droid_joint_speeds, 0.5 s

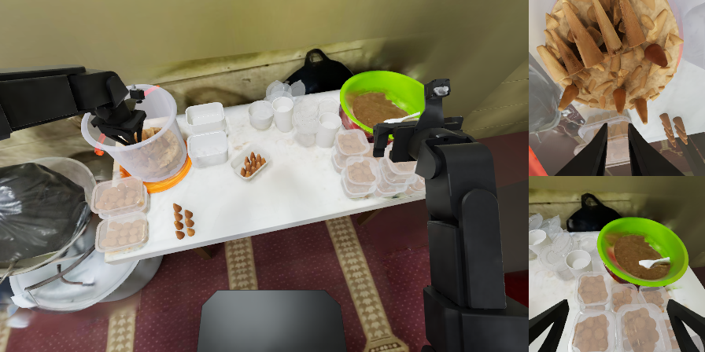R joints -1 10 -3 -116 -4 2 59, 548 -258 249, 85 -6 -52, 1 -99 12, 99. L joints 70 -44 -102 63 94 11 -68, 597 367 133, -13 3 -99, -16 -99 -1, 20. Torso joints 0. Base. Camera 218 25 623, 50 0 -87, 0 -100 0

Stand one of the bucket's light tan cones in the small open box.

[0.00, 0.00, 0.00, 0.00, 0.00, 0.00, 0.00, 0.01, -0.10, 0.11, 0.00, -0.18, 0.00, -0.06, 0.07, 0.75, 0.000, 0.000, 0.000, 0.000]
